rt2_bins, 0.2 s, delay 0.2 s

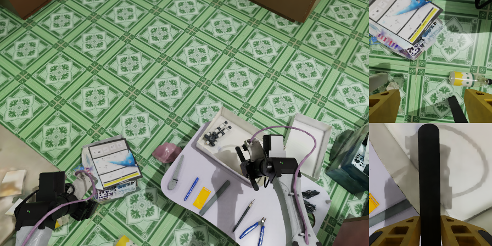R 453 -200 386, 22 28 -93, 48 -87 -15, 18. L 238 336 423, 32 -11 -94, -33 -95 0, 59. Camera 159 -15 1321, 42 7 -91, 17 -99 0

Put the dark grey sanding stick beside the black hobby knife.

0 110 134 130 125 128 110 214 128 128 128 128 128 128 92
